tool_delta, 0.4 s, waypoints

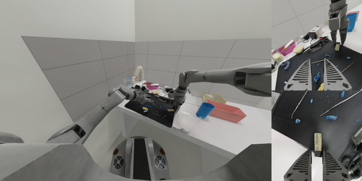R 371 543 560, -1 100 0, 1 0 100, 39. L 139 436 591, 67 53 52, 43 30 -85, 45. Base. Camera 561, 0 50 87, 100 1 0

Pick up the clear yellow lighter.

R500502498499500500484 L500500500499500500499 B500500500
